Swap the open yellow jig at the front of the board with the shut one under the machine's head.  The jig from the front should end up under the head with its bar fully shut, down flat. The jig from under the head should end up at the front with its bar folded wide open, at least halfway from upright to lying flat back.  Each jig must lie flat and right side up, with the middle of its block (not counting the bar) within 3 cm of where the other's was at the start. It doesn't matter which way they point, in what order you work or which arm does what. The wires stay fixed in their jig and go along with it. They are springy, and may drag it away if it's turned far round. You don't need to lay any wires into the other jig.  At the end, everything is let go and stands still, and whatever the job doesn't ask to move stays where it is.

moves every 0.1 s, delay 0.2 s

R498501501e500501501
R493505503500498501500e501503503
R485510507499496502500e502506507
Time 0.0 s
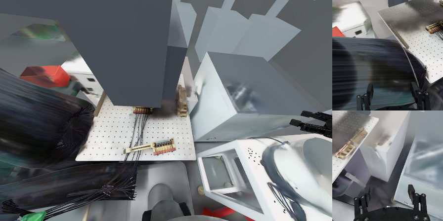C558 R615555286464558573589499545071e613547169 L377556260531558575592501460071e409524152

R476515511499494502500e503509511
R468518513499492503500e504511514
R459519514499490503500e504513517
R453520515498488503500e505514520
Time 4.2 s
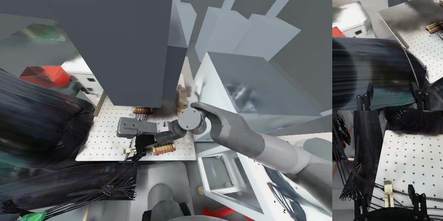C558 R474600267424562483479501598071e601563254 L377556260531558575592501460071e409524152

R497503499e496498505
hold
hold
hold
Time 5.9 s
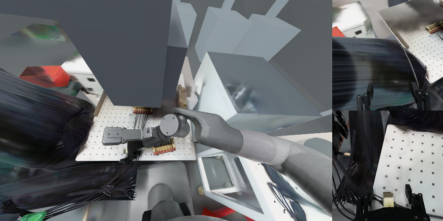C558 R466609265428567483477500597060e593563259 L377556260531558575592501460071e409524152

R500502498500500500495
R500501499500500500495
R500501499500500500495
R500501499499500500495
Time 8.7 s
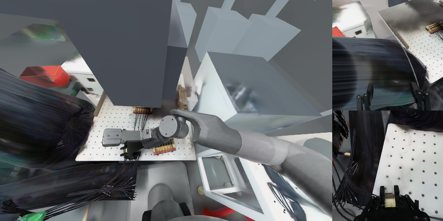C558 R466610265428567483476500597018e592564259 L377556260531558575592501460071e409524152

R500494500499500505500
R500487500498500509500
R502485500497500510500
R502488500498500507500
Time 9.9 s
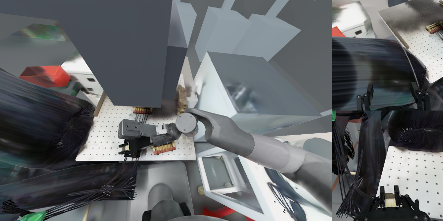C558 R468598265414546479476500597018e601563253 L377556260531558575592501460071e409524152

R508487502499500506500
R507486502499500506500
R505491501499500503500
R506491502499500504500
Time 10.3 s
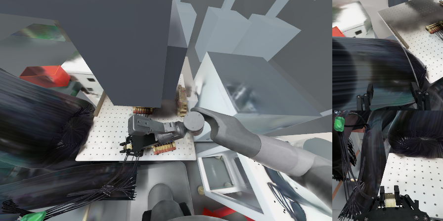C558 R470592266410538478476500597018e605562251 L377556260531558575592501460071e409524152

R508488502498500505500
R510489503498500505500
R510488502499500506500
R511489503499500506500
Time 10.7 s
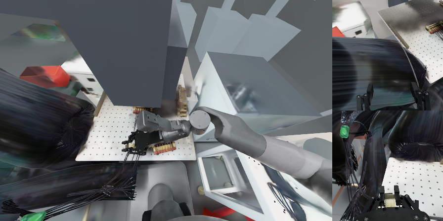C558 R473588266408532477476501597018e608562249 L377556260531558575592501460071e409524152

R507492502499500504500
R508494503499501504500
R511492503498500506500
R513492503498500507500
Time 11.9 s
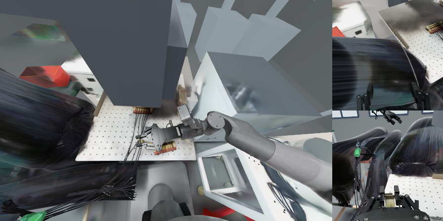C558 R485579269403503476476500597018e615560241 L377556260531558575592501460071e409524152

R515498505498501509500
R512498505498501507500
R511498504498500508500
R513499504498500509500
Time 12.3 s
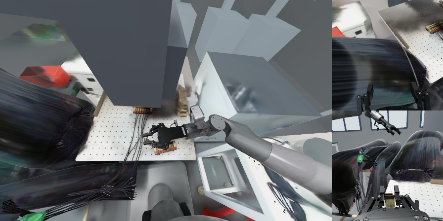C558 R491578270403490476476500597018e615561239 L377556260531558575592501460071e409524152

R514500505497500509500
R511500504497500508500
R511502504500501501500
R513503504501501495500
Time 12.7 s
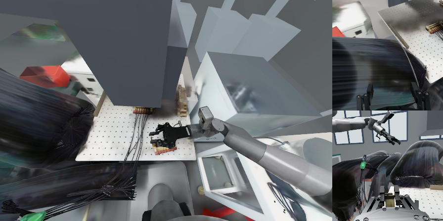C558 R496577272406477476475500597018e615562237 L377556260531558575592501460071e409524152

R515504505502500493500
R514504505502500493500
R514503505502500493500
R509501503501500496500
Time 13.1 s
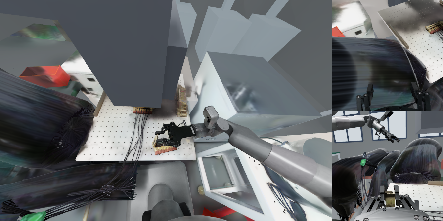C558 R501578273404482476476501597018e618560237 L377556260531558575592501460071e409524152

R508502503502500496500e508488505
R511504504502500495500e510486505
R513506504502500494500
R513506504502500493500
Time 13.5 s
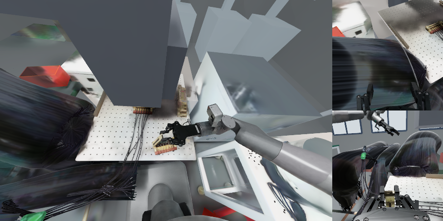C558 R505580274403490476476501597018e621555237 L377556260531558575592501460071e409524152

R513506504502500493500
R512507504502500493500
R511508504502500494500
R511508504502500494500
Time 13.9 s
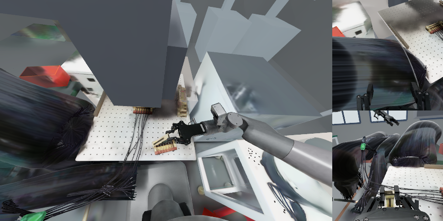C558 R511583275403500476476501597018e625551238 L377556260531558575592501460071e409524152

R511509504502500493500
R511509504502500493500
R510509503502500494500
R509510503502500494500
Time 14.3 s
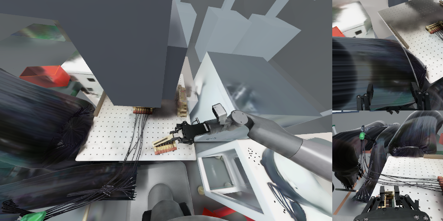C558 R515587276403509476476501597018e627548237 L377556260531558575592501460071e409524152

R508511503502500493500
R507511503502500493500
R507510503502500494500
R505506502501500496500
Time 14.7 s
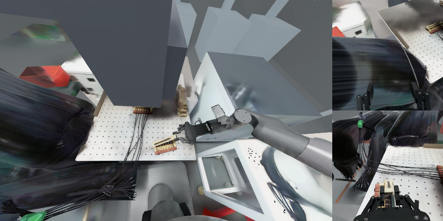C558 R519592277405519476476501597018e628545237 L377556260531558575592501460071e409524152

R503506501501500497500
R503508501502500496500
R503508502501500496500e502494504
R503506502501500496500
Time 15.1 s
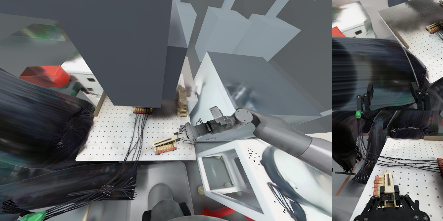C558 R521596278406525477476500597018e629544237 L377556260531558575592501460071e409524152

R503506502501500496500
R503506501501500497500
R502505501501500497500
R502505501501500497500
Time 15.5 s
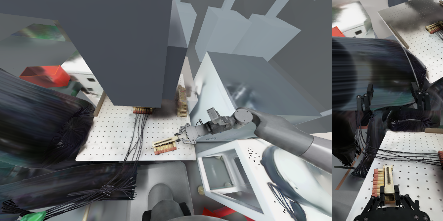C558 R522599278408531477476501597018e629543238 L377556260531558575592501460071e409524152

R502504501
R502503501501500498500
R501502501
R500500501501500499514
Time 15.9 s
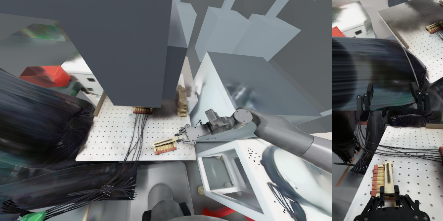C558 R522601278409534477476501597018e629543238 L377556260531558575592501460071e409524152

R500500501500500500514
R500499501500500500509
hold
hold
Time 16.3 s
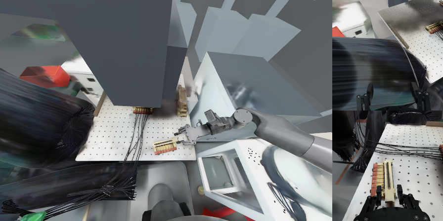C558 R523602278409535478476500597030e629543238 L377556260531558575592501460071e409524152

hold
hold
R501499499500500499539
R501499498501500498539
R501499497501500497526
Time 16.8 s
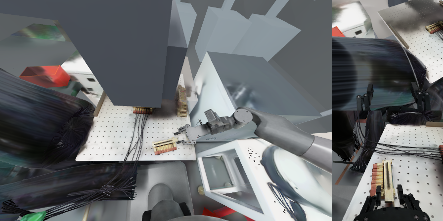C558 R523602278409535478476500597037e630542238 L377556260531558575592501460071e409524152

R502500497501500497508
R502500498
R501500497500500498500
R501500497500500497500
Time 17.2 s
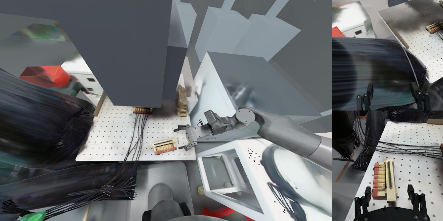C558 R523601277410539478476500597069e631540238 L377556260531558575592501460071e409524152

R502499497501500497500
R502499498
R501500497501500498500
R501500497501500497500
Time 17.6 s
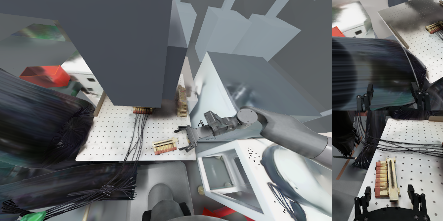C558 R523601276412542478476501597070e632539237 L377556260531558575592501460071e409524152

R501499497
R501500500
hold
hold
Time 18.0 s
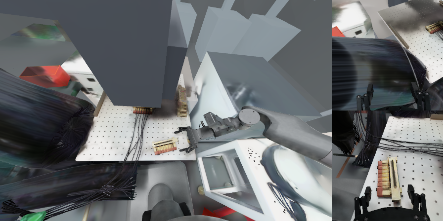C558 R524601275413544479476500597070e632538237 L377556260531558575592501460071e409524152

hold
R496503499501500499500
R491506497501500498500
R486506495500499498500
R486507496
R488505497500500499500
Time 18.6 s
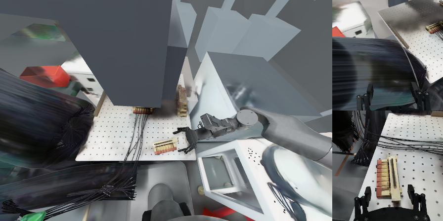C558 R522603275414547479477500597070e632539237 L377556260531558575592501460071e409524152

R489506496
R488505496501500499500
R489505496
R490505496500500499500
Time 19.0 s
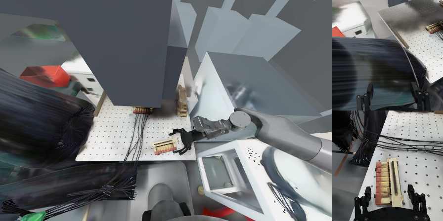C558 R517605274415549480477500597070e630542239 L377556260531558575592501460071e409524152

R491505496
R491503496500499499500
R493503497
R495501498
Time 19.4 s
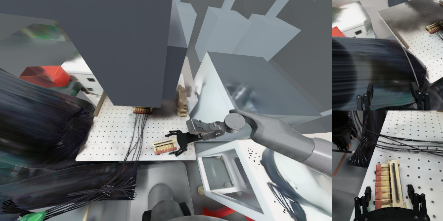C558 R514608273416550480477500597070e628544239 L377556260531558575592501460071e409524152

R498503499
R499505500
R499505500
R499502499500500500460
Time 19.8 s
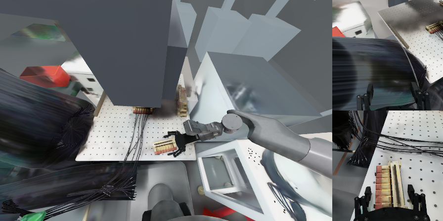C558 R513609272416551479476500597070e627545240 L377556260531558575592501460071e409524152

R499501499500500500460
R499501498500500500460
R500501498500500500460
R500501498500500500460
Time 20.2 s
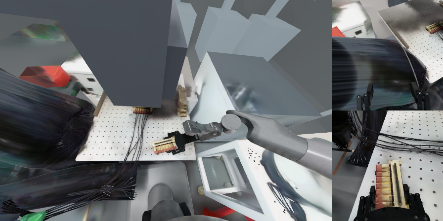C558 R512610272416551480476500597053e627545240 L377556260531558575592501460071e409524152

R500501499499500500460
R500495499
R500489499
R500484500
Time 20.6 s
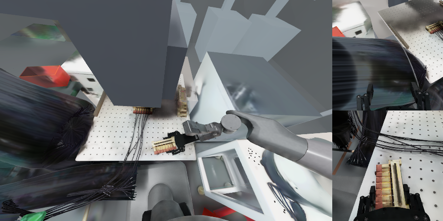C558 R512609272416551480476500597053e627545240 L377556260531558575592501460071e409524152

R500486503
R500492503
R500496502
R499496502
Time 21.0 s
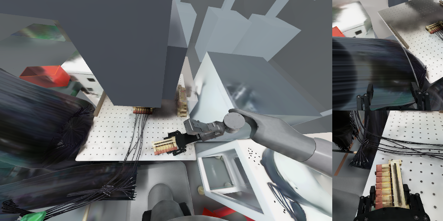C558 R513606271417551479476501597053e628544240 L377556260531558575592501460071e409524152

R499496502
R500498502
hold
hold
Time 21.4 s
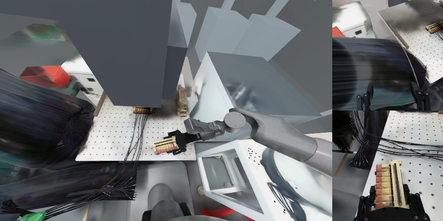C558 R512605272416551479476501597053e628543240 L377556260531558575592501460071e409524152

R500499504500503500490e502499498
R502498513500510501490e505497492
R507498523500518503490e509494484
R515501530499525502490e512491480
R523503534498528500490e513487478
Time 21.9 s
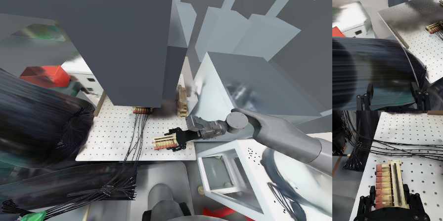C558 R513604277414550489487500599053e630542238 L377556260531558575592501460071e409524152

R529505532498527499490e512486480
R532506528499525498490e510485482
R530507520499520497490e508487486
R519506509499511498490e505491492
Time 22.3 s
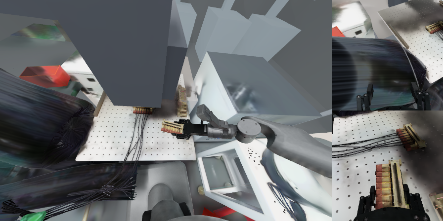C558 R523604292416549524527500596053e634538230 L377556260531558575592501460071e409524152

R508504501499504499490e502497497
hold
hold
hold
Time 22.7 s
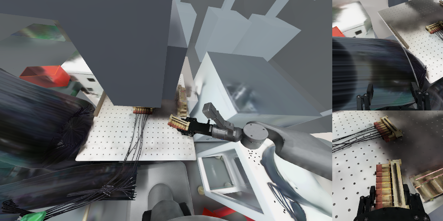C558 R529605297421551535541500591053e636534227 L377556260531558575592501460071e409524152

hold
R500506498
R500512497
R499510498
R499507499
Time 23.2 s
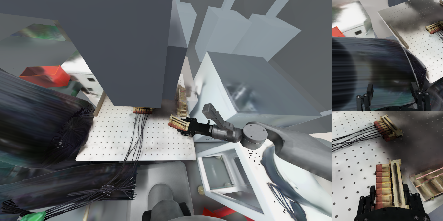C558 R530607296422551535541500591053e636535227 L377556260531558575592501460071e409524152

R499506499
R499504499500500500518
R499502499500500500518
R500502499500500500515
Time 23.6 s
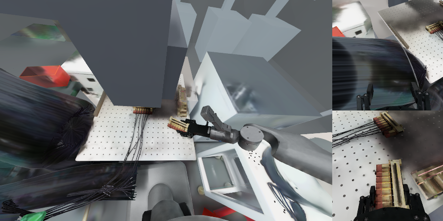C558 R530609296422551535541500591053e635536227 L377556260531558575592501460071e409524152

hold
hold
hold
hold
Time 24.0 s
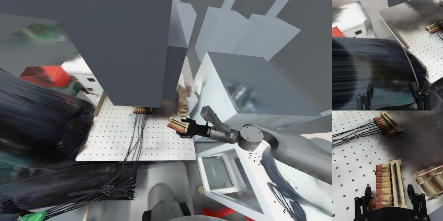C558 R529609296422551535541500591069e635537227 L377556260531558575592501460071e409524152

R500494500501500501500
R500488500501500502500
R500485500501500502500
R500484501501500503500
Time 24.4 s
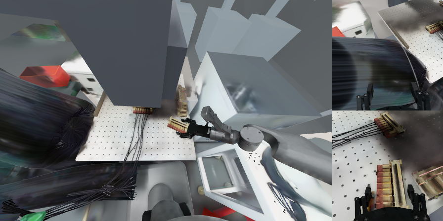C558 R529608296421550536541500591069e636536227 L377556260531558575592501460071e409524152

R500484501501500503500
R501490500
R497491501501498500500
R494489504
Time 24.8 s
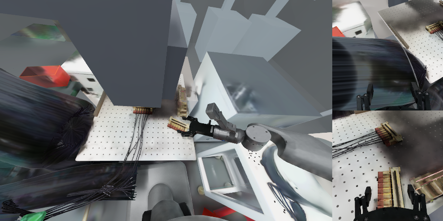C558 R529603296419547536541501591069e637533226 L377556260531558575592501460071e409524152

R492486507501498500500
R491485506500497501500
R491485507500497501500
R494489506
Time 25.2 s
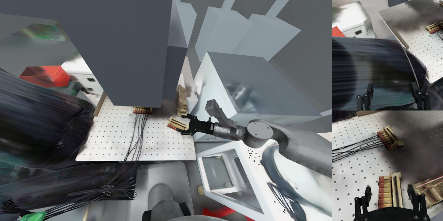C558 R527599297419547534539500592069e637533227 L377556260531558575592501460071e409524152

R498494503
R499498500
R499498500
R499498500
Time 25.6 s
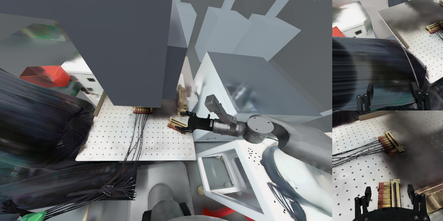C558 R525596298418547532537501593069e636534228 L377556260531558575592501460071e409524152

R500498501
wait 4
R499501503e499503502
R495504510501498501500e495512506
R488509518501496502500e488523513
R481511526500494503500e481531522
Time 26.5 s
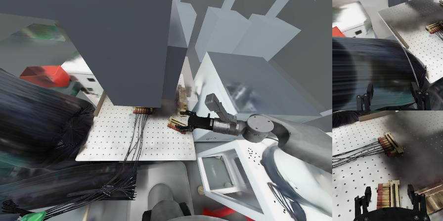C558 R525596299417546532536500593069e635535229 L377556260531558575592501460071e409524152

R472511529500492503500e473533530
R464510531501490502500e467532538
R457508528501488501500e461526543
R454505524501486500500e458519546
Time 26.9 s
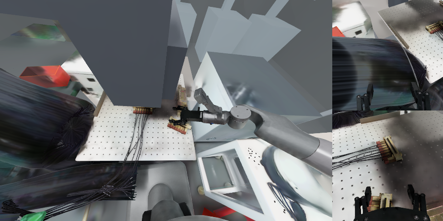C558 R516601309413543523526502597069e627546239 L377556260531558575592501460071e409524152

R455502519501486498500e457511544
R460499516501488497500e461504538
R469498511501490497500e468499530
R481498506501494498500e480498518
